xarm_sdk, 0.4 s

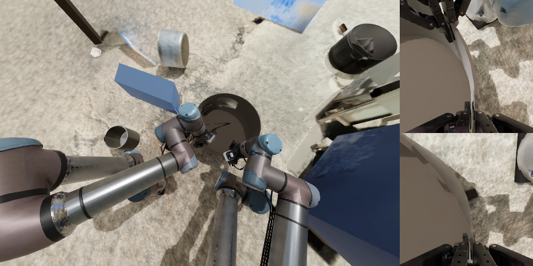R 218 -169 146, -4 29 -96, -99 8 7, 4. L 266 -29 152, -24 -22 -94, -82 57 8, 4. Camera 152 -31 837, 25 5 -97, 6 -100 -4
right.set_servo_cartesian([218.0, -169.4, 146.4, 175.8, 16.6, -96.1])
right.set_gripper_position(43)
left.set_servo_cartesian([265.9, -29.4, 152.0, 175.4, -18.8, -123.2])
left.set_gripper_position(43)

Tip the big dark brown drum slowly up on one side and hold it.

right.set_servo_cartesian([224.1, -171.3, 156.3, 174.7, 17.0, -96.4])
right.set_gripper_position(0)
left.set_servo_cartesian([270.5, -32.6, 161.7, 174.0, -19.0, -122.7])
left.set_gripper_position(1)
